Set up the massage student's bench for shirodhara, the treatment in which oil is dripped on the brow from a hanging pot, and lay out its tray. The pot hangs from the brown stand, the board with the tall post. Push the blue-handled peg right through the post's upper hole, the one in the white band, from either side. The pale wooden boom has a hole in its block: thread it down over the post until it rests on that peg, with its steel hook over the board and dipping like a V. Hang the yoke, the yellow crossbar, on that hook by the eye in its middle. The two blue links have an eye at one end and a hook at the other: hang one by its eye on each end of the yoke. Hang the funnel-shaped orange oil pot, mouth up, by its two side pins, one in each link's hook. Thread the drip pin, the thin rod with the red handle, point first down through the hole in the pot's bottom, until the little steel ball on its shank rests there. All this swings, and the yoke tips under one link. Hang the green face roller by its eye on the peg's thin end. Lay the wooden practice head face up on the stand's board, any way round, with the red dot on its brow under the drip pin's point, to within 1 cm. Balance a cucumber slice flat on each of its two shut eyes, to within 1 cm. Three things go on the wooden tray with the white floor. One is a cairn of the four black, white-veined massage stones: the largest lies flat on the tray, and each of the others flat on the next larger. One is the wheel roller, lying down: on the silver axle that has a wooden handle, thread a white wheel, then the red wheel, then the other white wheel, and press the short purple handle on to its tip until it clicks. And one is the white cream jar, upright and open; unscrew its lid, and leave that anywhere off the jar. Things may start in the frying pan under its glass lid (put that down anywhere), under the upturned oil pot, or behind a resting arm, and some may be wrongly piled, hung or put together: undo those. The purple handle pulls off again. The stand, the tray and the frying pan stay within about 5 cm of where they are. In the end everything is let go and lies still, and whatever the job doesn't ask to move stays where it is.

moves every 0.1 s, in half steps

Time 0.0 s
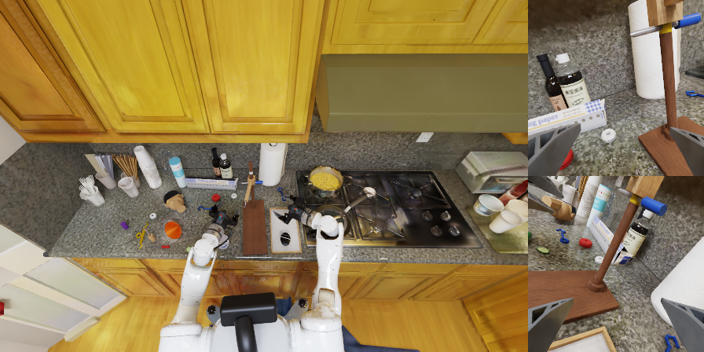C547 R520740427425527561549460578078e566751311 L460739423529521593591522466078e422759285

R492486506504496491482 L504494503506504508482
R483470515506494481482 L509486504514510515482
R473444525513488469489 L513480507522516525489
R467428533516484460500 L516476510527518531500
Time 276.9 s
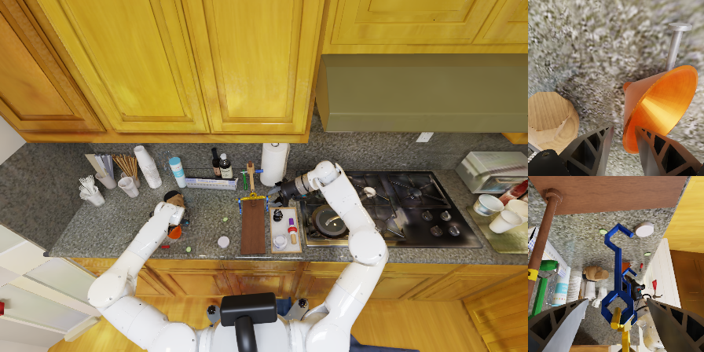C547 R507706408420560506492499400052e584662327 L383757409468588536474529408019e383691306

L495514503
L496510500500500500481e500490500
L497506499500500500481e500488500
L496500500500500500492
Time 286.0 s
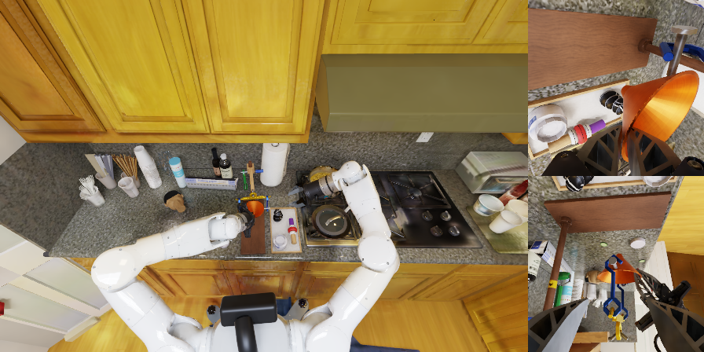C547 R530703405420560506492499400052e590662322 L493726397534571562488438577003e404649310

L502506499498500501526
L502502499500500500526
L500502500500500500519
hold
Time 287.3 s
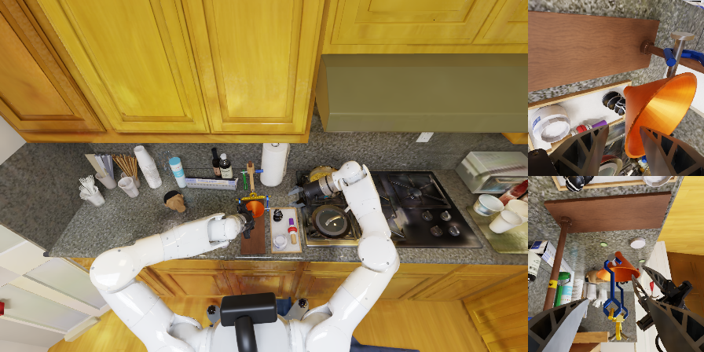C547 R530703405420560506492499400052e590662322 L492725395533571562488438578027e403649308

L473460465498500501532
L465462462497500504532
L430492473495496512520
L401522483489494519500
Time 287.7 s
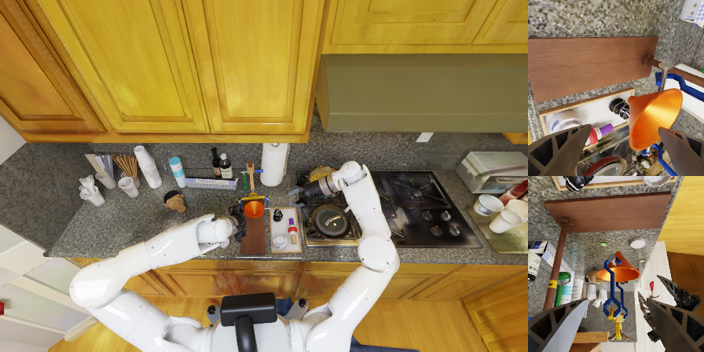C547 R530703405420560506492499400052e590662322 L482721388529576559491441580059e397648300

L380544490485492523500
L375546493485490523500
L371548494485490523500e498486470
L373548493485490523500e503484476
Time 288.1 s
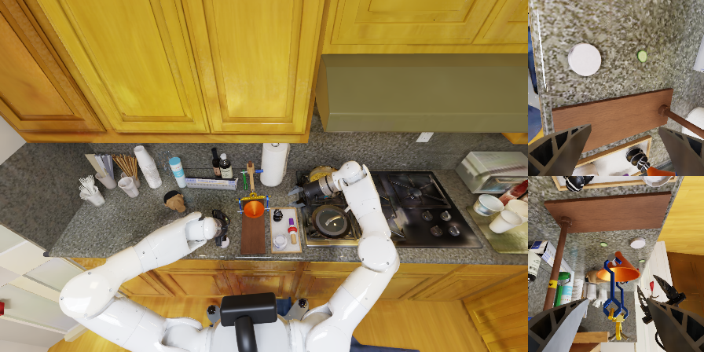C547 R530703405420560506492499400052e590662322 L457731386512585551496449586059e395647294

L369550495484490526500
L371550494484490526500
L370550493484490526500
L372550492483492524500
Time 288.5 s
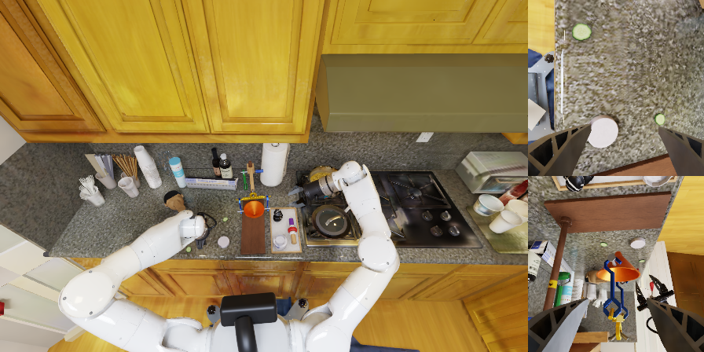C547 R530703405420560506492499400052e590662322 L431742384494591541499459591059e396645293

L372550492483492524500
L369550491484490526500
L371550490483490524500
L376550490485492523500
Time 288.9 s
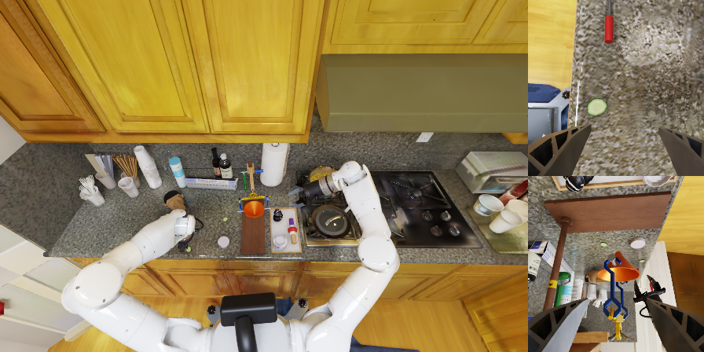C547 R530703405420560506492499400052e590662322 L406752382476592530500469595059e398645297

L388546492487492523500
L401540490488492520500
L420530494490494516500
L434526494491496514500
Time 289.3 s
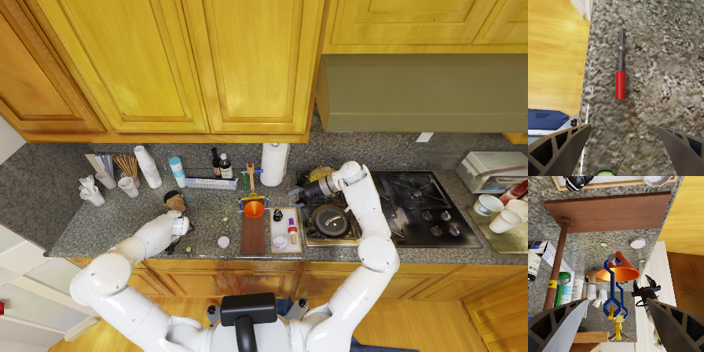C547 R530703405420560506492499400052e590662322 L388759381463591521499477597059e400647302

L453518497493498508500e516502523
L466512500495498507500e514500518
L481502503
L494500501
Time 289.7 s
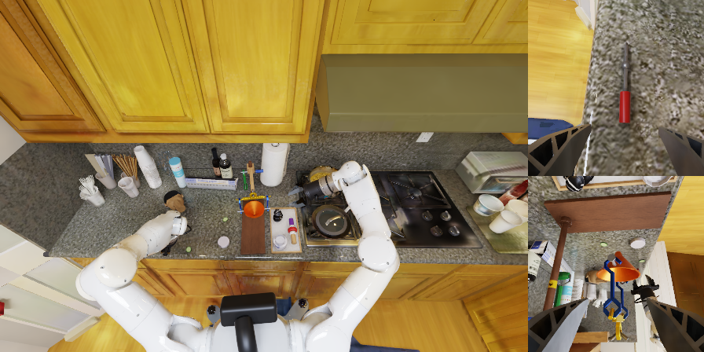C547 R530703405420560506492499400052e590662322 L382762380460590518499480598059e402647305

hold
hold
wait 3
L491516505500500500469
L482532509500498500469
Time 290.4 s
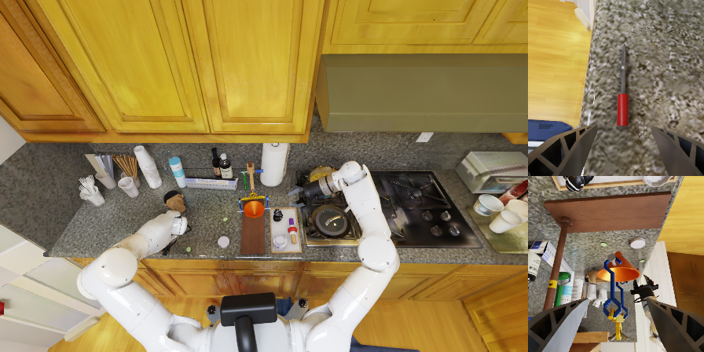C547 R530703405420560506492499400052e590662322 L381763381459589518499480598040e402648306

L487530505499498498481
L491526505
L490524507
L491526505
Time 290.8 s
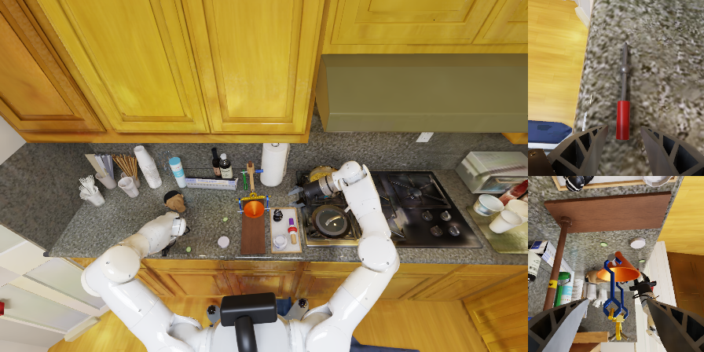C547 R530703405420560506492499400052e590662322 L378768382459590517498480598029e401651309

L496516505
L497514504
L496514506
L496516505
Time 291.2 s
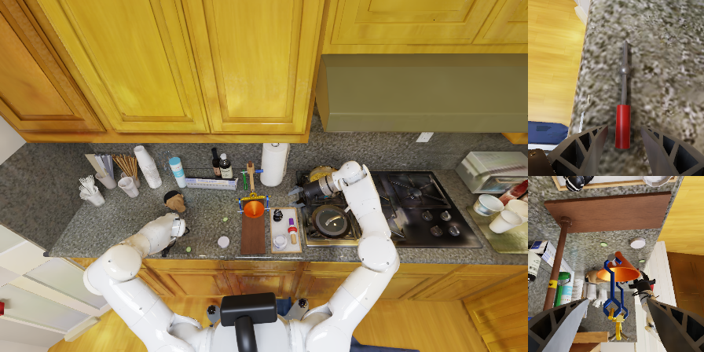C547 R530703405420560506492499400052e590662322 L377771382459590517498480598029e400653310

L497514504
L497514504
L497514504
L499510503502500499470
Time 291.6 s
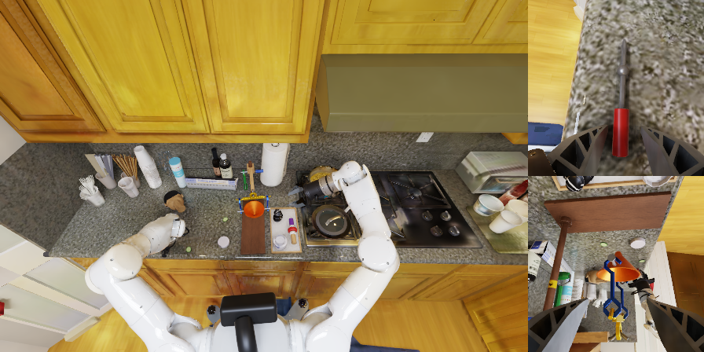C547 R530703405420560506492499400052e590662322 L376773383459590518498480598023e400654311

L500508500502500499470
L501506497500500500484
L503504496499500498487
L503504496499500498487
L504504498499500498487
L504504498
L503504496
L503504496
L504504498
L504504498
L503504496
L503504496
L504504498
L504504498
L503504496
L503504496
L504504498
L504504498
L503504496
L503504496
L504504498
L504504498
L503504496
L503504496
L504504498
L504504498
L503504496
L503504496
L504504498
L504504498
L505482497
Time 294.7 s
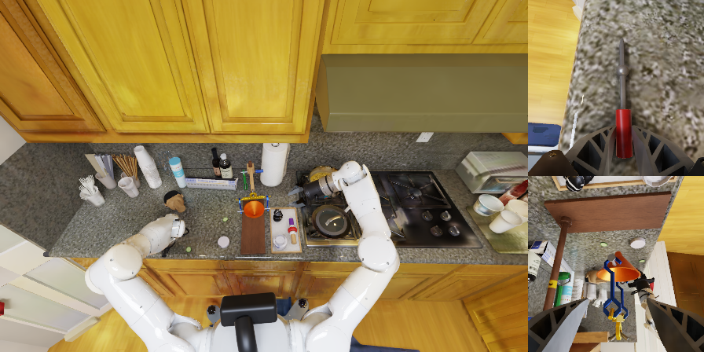C547 R530703405420560506492499400052e590662322 L376773383459590518498480598013e400654311

L505458497
L513434503504498495490
L521424505507496492490
L552412509512490480490
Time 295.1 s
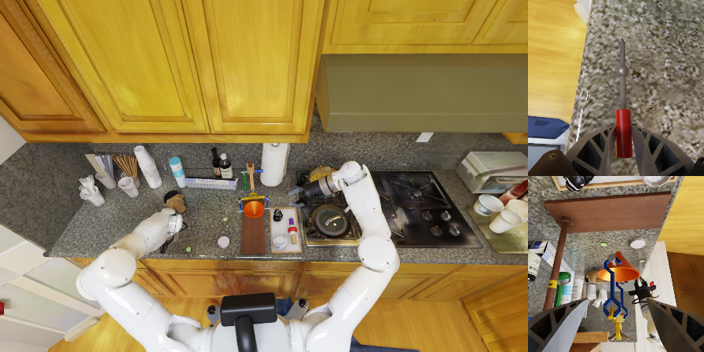C547 R530703405420560506492499400052e590662322 L380760383463591519494478597013e400649304

L576406513518482468490
L591398519524480463490
L593396519524480463490
L595394519524480463490e488484441
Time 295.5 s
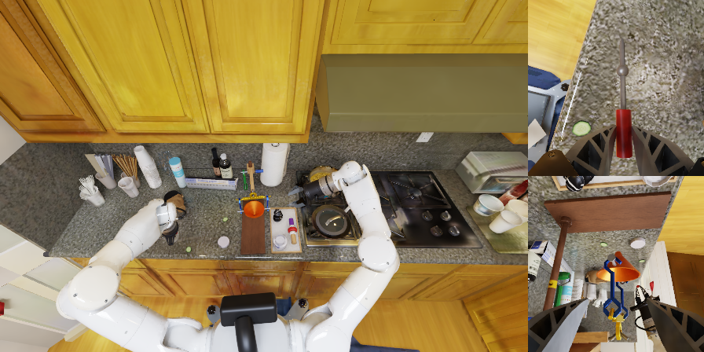C547 R530703405420560506492499400052e590662322 L397741386483594528473468591013e396645293

L595394519525480465490
L592394518525480465490
L594396517524482463490
L595396519525482465490
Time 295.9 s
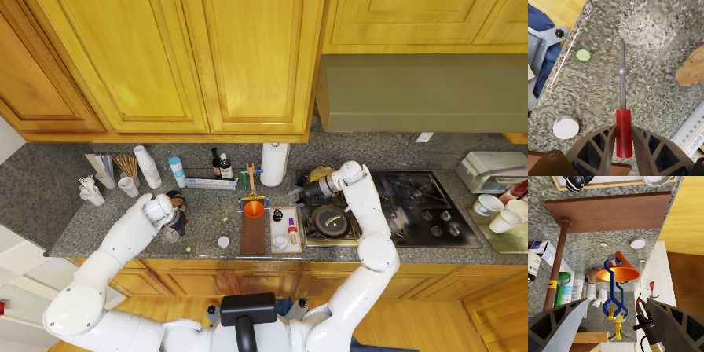C547 R530703405420560506492499400052e590662322 L415720389501591542451464579013e393644283

L597398518525480465490
L598412515523482466490e493502472
L597426513521484467490e499498476
L587448511518484473490
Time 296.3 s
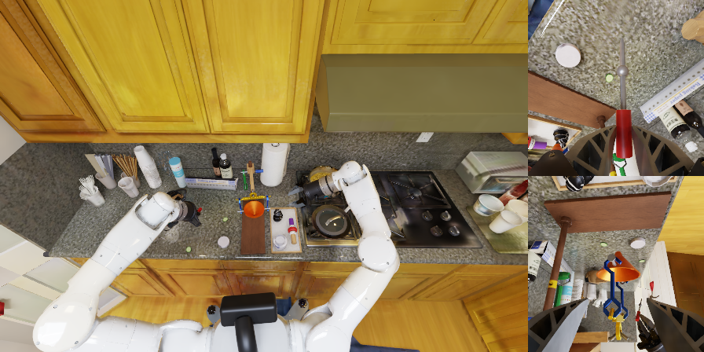C547 R530703405420560506492499400052e590662322 L434704392515581556432468565013e392645278

L583462509517486476490
L587474507516488474490
L591478507516488474490e518480491
L597486509516486474490e527468495
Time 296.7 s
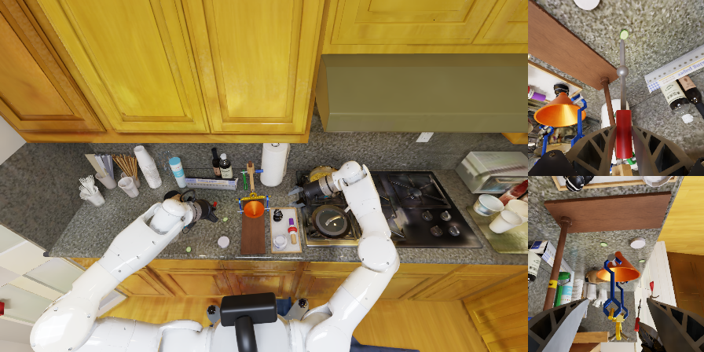C547 R530703405420560506492499400052e590662322 L452698395524570567419476554013e392644278

L595494510517482476490
L608502509517482471490
L616506508518484470490
L608508505516486474490
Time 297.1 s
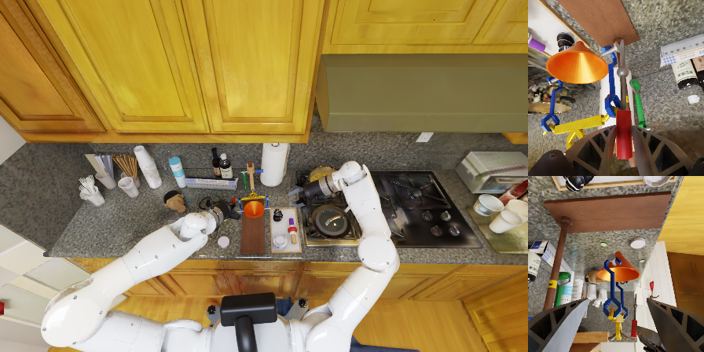C547 R530703405420560506492499400052e590662322 L473696398527554580409488539013e399639283

L601510504512488476490
L583506504511490478490e536492558
L569508503509492482490e532496553
L549506499505494488490
